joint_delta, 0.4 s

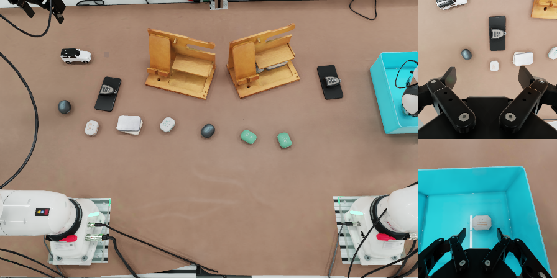R joints 2 11 -25 -146 -39 158 108, 414 -737 53, -3 -34 -94, -100 8 0, 83. L joints 0 -2 -2 -101 3 96 10, 541 508 419, -4 6 -100, -23 -97 -5, 88. Camera -48 26 1045, 32 2 -95, -1 -100 -3

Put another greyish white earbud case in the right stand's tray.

R493565487512479567499499
